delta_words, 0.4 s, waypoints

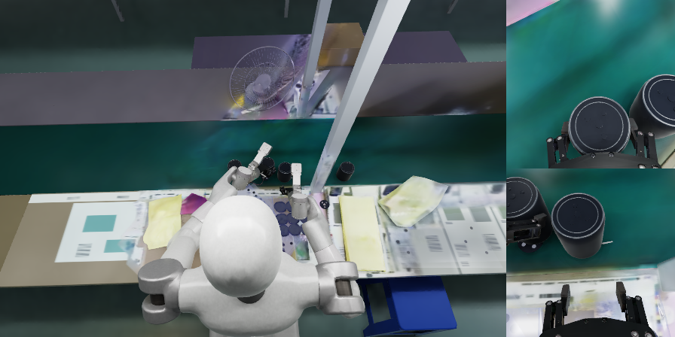R 161 1170 574, -2 74 67, 100 0 2, 57. L 56 1173 698, 44 64 63, 82 0 -57, 71. Camera 1235, -1 86 50, 100 1 0

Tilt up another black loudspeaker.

R open 1 L left 6 up 12 near 5 tipaway 0 close 16
